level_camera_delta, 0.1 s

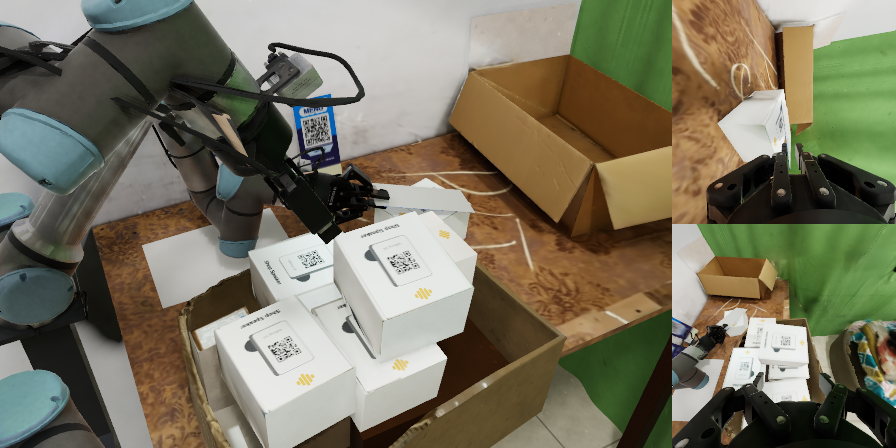R -24 418 558, 45 87 21, 44 -1 -90, 87. L 88 716 1008, 96 24 13, 24 -97 4, 18. Camera 854, 0 61 79, 100 0 0

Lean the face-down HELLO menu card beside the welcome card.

L500495501500500500482
